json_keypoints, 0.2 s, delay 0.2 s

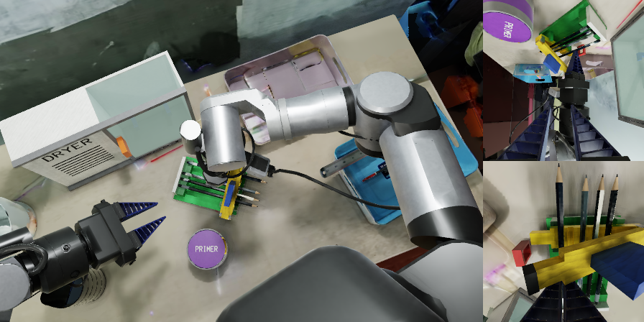R 383 -80 57, 0 0 -100, -68 74 0, 4. L 339 78 207, 1 -83 -56, 100 1 0, 30. Camera 172 -11 982, 21 -13 -97, -53 -85 0
{"right": {"points": [383.1, -80.8, 177.5, 391.5, -89.1, 57.4, 375.1, -71.3, 57.5]}, "left": {"points": [338.4, 177.5, 274.6, 364.2, 78.7, 206.8, 314.1, 78.1, 207.0]}}

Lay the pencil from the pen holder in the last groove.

{"right": {"points": [376.6, -72.4, 174.3, 383.7, -79.0, 54.3, 370.0, -64.4, 54.3]}, "left": {"points": [338.4, 177.5, 274.6, 364.2, 78.6, 206.8, 314.1, 78.2, 207.0]}}
